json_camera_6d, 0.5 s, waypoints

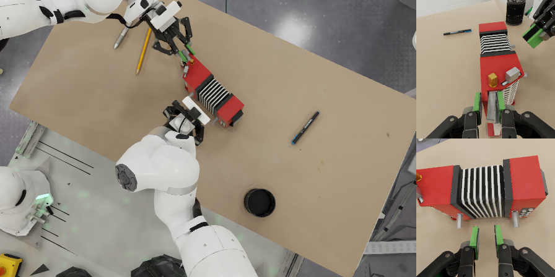R -35 -69 1086, 42 -45 79, 71 70 2, 20. L -60 -246 1104, 60 70 38, -73 68 -9, 20. Camera 1181, 0 -13 -99
{"right": {"position": [-0.035, -0.069, 1.086], "rotation": [0.561, -0.552, -0.617, 0.714, 0.700, 0.022], "gripper": 0.020}, "left": {"position": [-0.060, -0.246, 1.104], "rotation": [0.318, 0.226, -0.921, -0.732, 0.676, -0.087], "gripper": 0.020}}

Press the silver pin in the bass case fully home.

{"right": {"position": [-0.014, -0.039, 1.111], "rotation": [0.514, -0.581, -0.632, 0.716, 0.696, -0.058], "gripper": 0.002}, "left": {"position": [-0.060, -0.247, 1.105], "rotation": [0.319, 0.232, -0.919, -0.730, 0.678, -0.083], "gripper": 0.000}}
